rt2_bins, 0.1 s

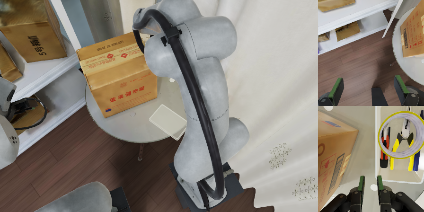R 564 -309 105, -7 16 -99, 43 -89 -17, 27. L 349 276 395, 47 0 -88, -1 -100 -1, 91. Camera -119 5 1055, 41 -19 -89, -42 -91 0

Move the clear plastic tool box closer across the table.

0 128 128 128 128 128 128 178 128 128 128 128 128 128 0
